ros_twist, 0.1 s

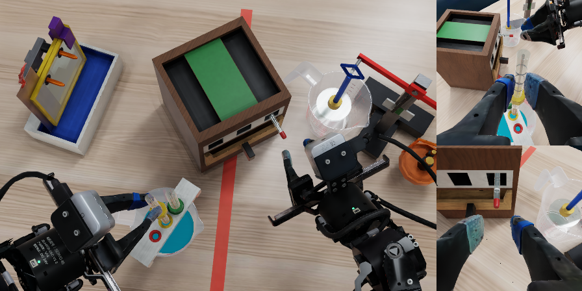R 345 -89 131, 71 50 -50, 58 -82 2, 25. L 228 75 230, 62 -69 -37, -74 -67 0, 9. Camera 132 -12 818, 28 4 -96, 13 -99 0

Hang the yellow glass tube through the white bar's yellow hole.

right_twist: {linear: {x: 0.000, y: 0.000, z: 0.000}, angular: {x: 0.00, y: 0.00, z: 0.00}}
right_gripper: {position: 0.025}
left_twist: {linear: {x: 0.000, y: 0.007, z: -0.025}, angular: {x: -0.02, y: 0.02, z: 0.02}}
left_gripper: {position: 0.000}
